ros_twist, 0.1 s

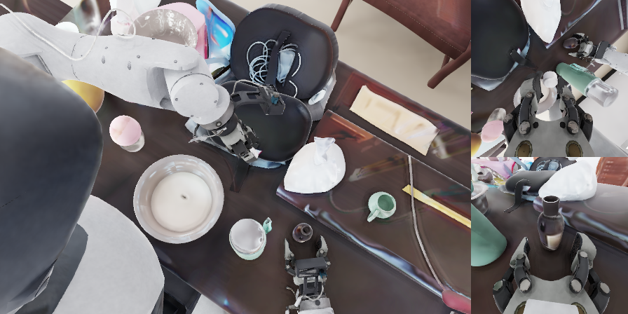R 330 -298 33, 77 62 -15, 62 -78 0, 83. L 387 -85 253, 7 -47 -88, -57 -74 35, 28. Camera 151 -205 1007, 27 17 -95, 55 -84 0

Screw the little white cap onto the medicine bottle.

right_twist: {linear: {x: 0.037, y: 0.026, z: -0.010}, angular: {x: 0.00, y: 0.00, z: 0.00}}
right_gripper: {position: 0.084}
left_twist: {linear: {x: 0.000, y: 0.000, z: 0.000}, angular: {x: 0.00, y: 0.00, z: 0.00}}
left_gripper: {position: 0.000}
